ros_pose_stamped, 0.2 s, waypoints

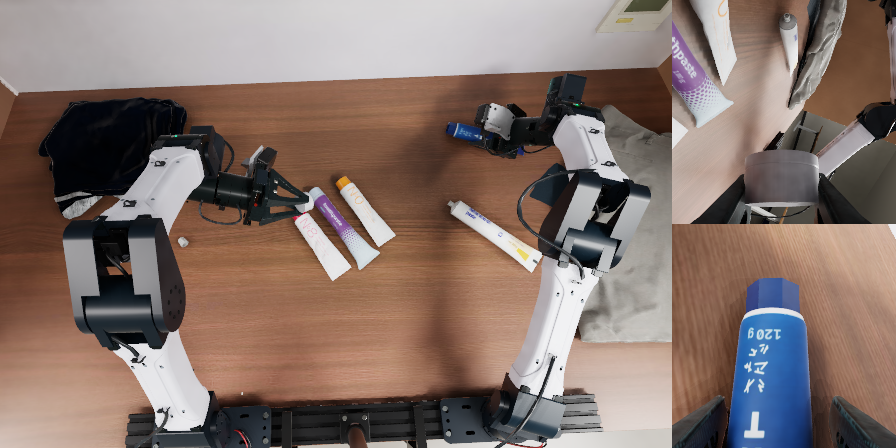R 582 -310 23, 45 60 -66, 89 -28 35, 49. L 367 86 146, -9 -93 -35, 22 -36 91, 32. Camera 72 27 796, 36 -1 -93, -4 -100 -1
right_pose: {position: {x: 0.5823, y: -0.3100, z: 0.0227}, orientation: {x: -0.693, y: -0.592, z: -0.403, w: 0.089}}
right_gripper: {position: 0.0488}
left_pose: {position: {x: 0.3670, y: 0.0858, z: 0.1461}, orientation: {x: 0.819, y: 0.066, z: -0.097, w: 0.561}}
left_gripper: {position: 0.0325}

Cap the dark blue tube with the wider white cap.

right_pose: {position: {x: 0.5829, y: -0.3050, z: 0.0209}, orientation: {x: -0.692, y: -0.593, z: -0.401, w: 0.088}}
left_pose: {position: {x: 0.3671, y: 0.0858, z: 0.1463}, orientation: {x: 0.819, y: 0.065, z: -0.097, w: 0.561}}
left_gripper: {position: 0.0215}
